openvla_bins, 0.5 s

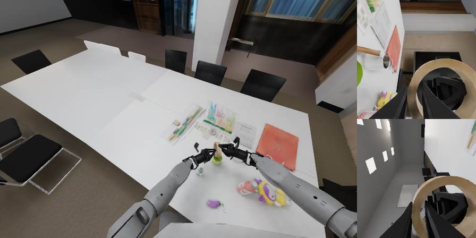R 262 173 761, -90 -33 28, 1 64 77, 18. L 244 221 824, 90 -34 29, 1 -63 -78, 19. Base. Camera 1007, -1 -63 -78

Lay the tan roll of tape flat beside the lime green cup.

129 127 128 130 128 128 119 129 130 129 127 128 129 0 128 128 128
